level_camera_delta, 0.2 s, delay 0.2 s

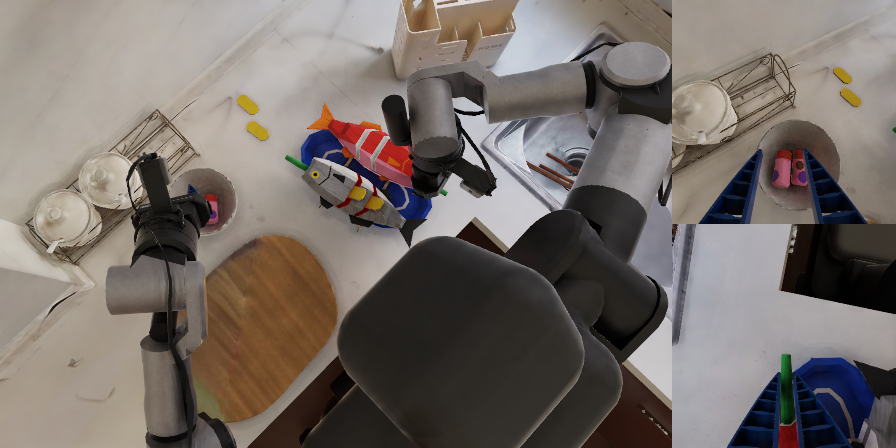R 194 1007 289, 22 97 -14, -54 0 -84, 11. L -279 917 248, -18 71 68, 97 0 26, 39. Camera 1240, 0 98 21, 100 0 0

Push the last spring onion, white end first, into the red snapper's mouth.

R500499501500500500496 L500500500500500500501
